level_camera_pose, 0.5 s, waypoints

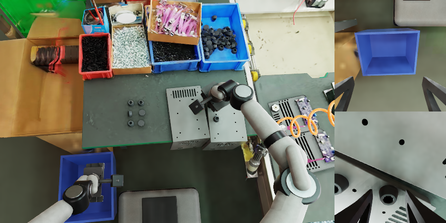R 219 879 335, 0 100 -1, -54 1 84, 41. L -220 970 34, 2 100 -1, 5 -1 -100, 89. Base. Camera 907, 5 94 32, 100 -5 0
R555720334500600499446501584041 L445743258502600499505499400089 B500500500

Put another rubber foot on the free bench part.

R554720334500600500445500584013
